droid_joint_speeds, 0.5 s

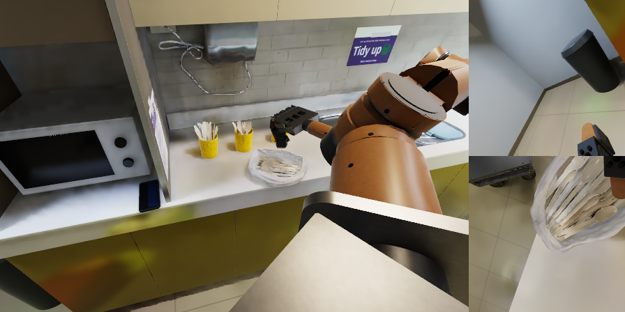R joints 24 -33 85 104 -72 -70 -38, 506 -744 131, -2 2 -100, -61 79 3, 27, tips -96 -79 144, -87 -103 145, -64 -121 144, -37 -90 43, -19 -109 35. L joints -83 -73 -134 34 -72 -84 40, 565 510 -243, 86 31 -41, 31 -95 -8, 151, tips -95 46 167, -183 208 116, -160 232 111, -37 91 43, -19 109 34. Torso joints 606. Base. Head -45 38. Camera 77 -41 686, 56 -55 -61, -70 -71 -1

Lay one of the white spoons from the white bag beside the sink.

[0.90, -0.10, -0.83, -0.32, -0.29, -0.31, -0.31, 0.83, 0.000, 0.000, 0.000, 0.000, 0.000, 0.000, 0.000, 0.000, 0.000, 0.000, 0.000, 0.000, 0.000, 0.000, 0.000, 0.00, 0.00, 0.00, 0.00, 0.00, 0.00, 0.00, 0.00, 0.000, 0.000, 0.000, 0.000, 0.000, 0.000, 0.000, 0.000, 0.000, 0.000, 0.000, 0.000, 0.000, 0.000, 0.000, 0.000, 0.000, 0.000, 0.000, 0.00, 0.00]
